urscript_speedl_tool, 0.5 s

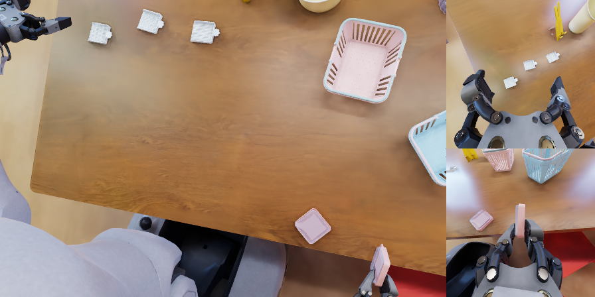R 111 789 -212, 14 37 92, 98 10 -19, 17. L -532 616 343, 49 59 64, 81 -3 -59, 121. Camera 854, -26 97 6, 97 26 0

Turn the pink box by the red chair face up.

speedl(in_tool([0.000, 0.000, 0.001, -0.01, 0.03, 1.69]), a=5) # right
rq_move(229) # right
speedl(in_tool([0.000, 0.000, 0.000, 0.00, 0.00, 0.00]), a=5) # left
rq_move(0) # left
